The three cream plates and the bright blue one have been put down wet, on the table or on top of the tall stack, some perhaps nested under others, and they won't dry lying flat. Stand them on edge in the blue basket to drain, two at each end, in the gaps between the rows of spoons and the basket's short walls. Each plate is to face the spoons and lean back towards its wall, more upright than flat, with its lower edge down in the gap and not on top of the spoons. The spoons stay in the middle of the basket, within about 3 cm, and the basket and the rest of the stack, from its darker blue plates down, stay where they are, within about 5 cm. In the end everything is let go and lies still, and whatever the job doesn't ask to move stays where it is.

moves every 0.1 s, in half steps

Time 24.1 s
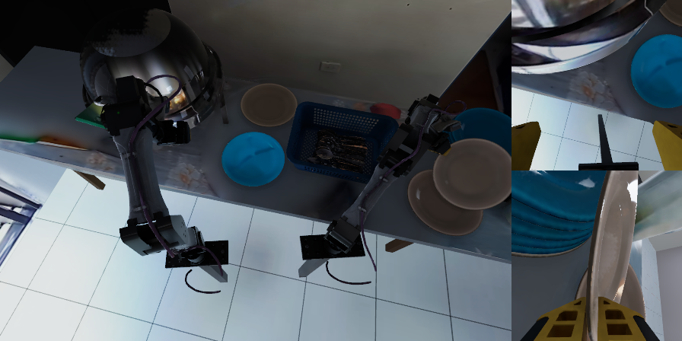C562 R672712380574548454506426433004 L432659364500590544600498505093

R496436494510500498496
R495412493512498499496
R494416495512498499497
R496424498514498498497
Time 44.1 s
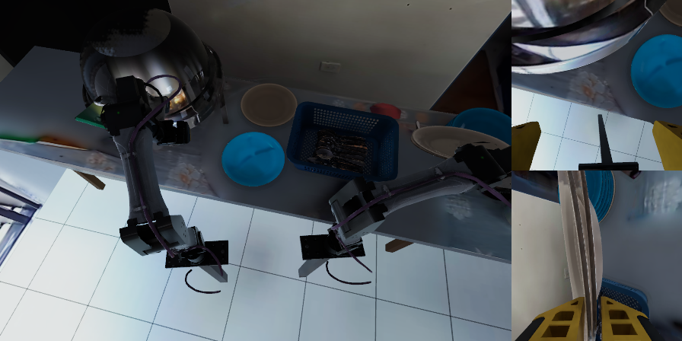C562 R636657342545569556487567427009 L432659364500590544600498505093

R452526503459464520492
R462530501463460511492
R470528503466458505492
R475526505468456502492
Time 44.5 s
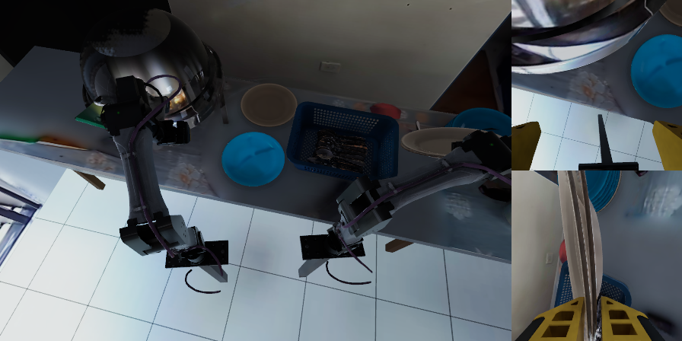C562 R632654343539575553506556417009 L432659364500590544600498505093

R478524509470456498492
R479522512470456496492
R479522510470456496492
R481522511468456497492
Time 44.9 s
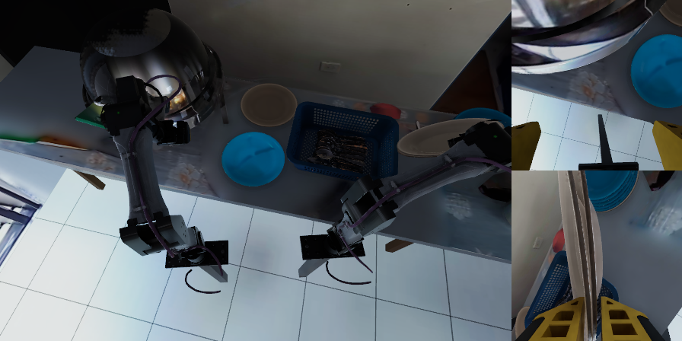C562 R631650346538575554531545416009 L432659364500590544600498505093

R484522510468454497492
R481524511468454497492
R479526510468456497492
R475526514468456497492
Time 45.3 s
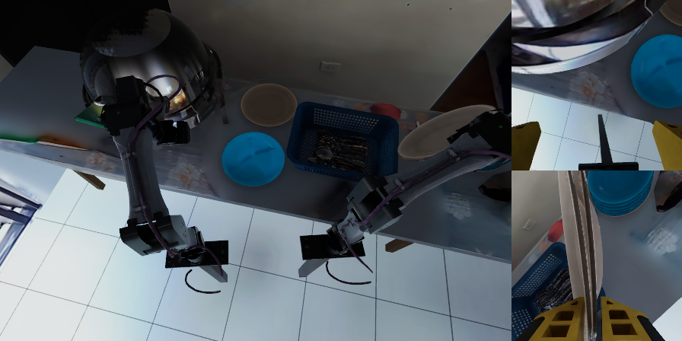C562 R631647349537576553554529421009 L432659364500590544600498505093

R471526517468456497492
R463530529466458496492
R455534536464460495492
R444536545463464493492
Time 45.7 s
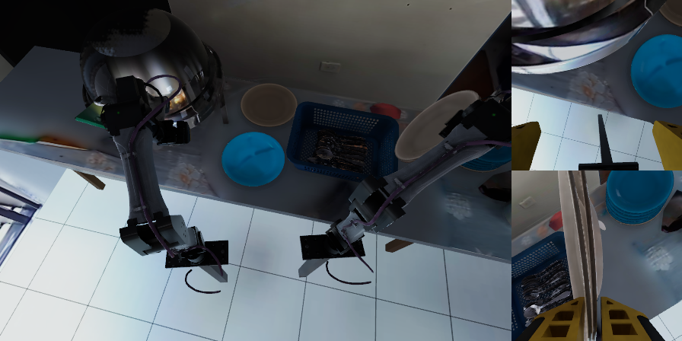C562 R626644355535577553574513434009 L432659364500590544600498505093

R440536548462466490492
R445534546463472488492
R455530536465480489492
R468528524468488488492
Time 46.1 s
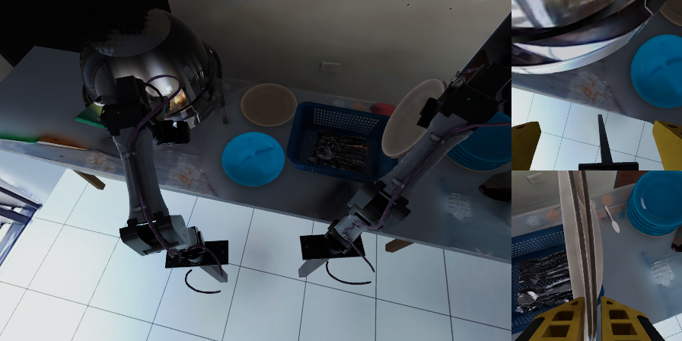C562 R615644366532579553587498450009 L432659364500590544600498505093

R486528506474498494492
R494534504472500497492
R496536504474500498492
R495534506475500496492
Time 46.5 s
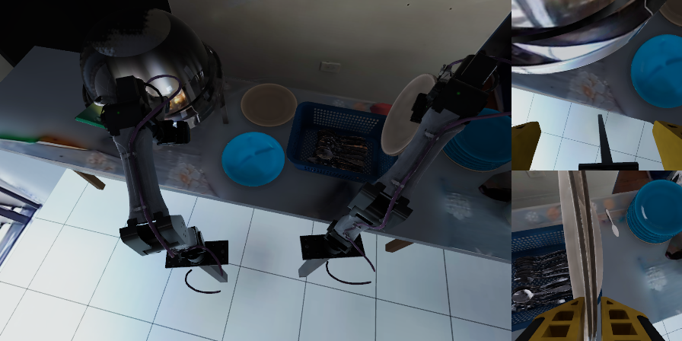C562 R612643369535579551589490455009 L432659364500590544600498505093

R492538507474498498492
R495538506476500499492
R500538504476502499492
R502536505476502499492
